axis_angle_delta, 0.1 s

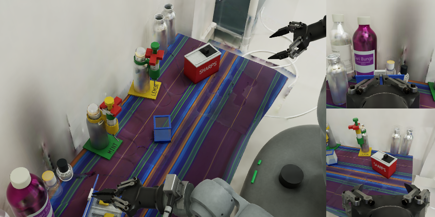R 292 -329 165, 78 23 -59, 26 -96 -2, 97. L 510 320 121, 92 25 -31, 26 -97 0, 5. Camera 141 676 1068, 29 -55 -78, -89 -46 0

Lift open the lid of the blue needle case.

left position: 2.8 0.9 0.5; rotation: 0.92 -0.13 0.36 0.2; gripper: 0.5
